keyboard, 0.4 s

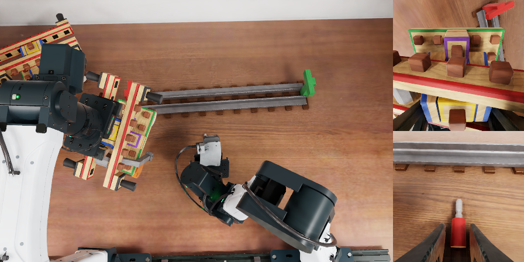R 21 880 278, -9 50 86, 100 1 9, 28. L -178 615 231, 19 96 20, 32 -25 91, 64. Camera 898, -1 94 35, 100 1 0

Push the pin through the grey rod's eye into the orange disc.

R> a2 r2 w1 x28 L> x41
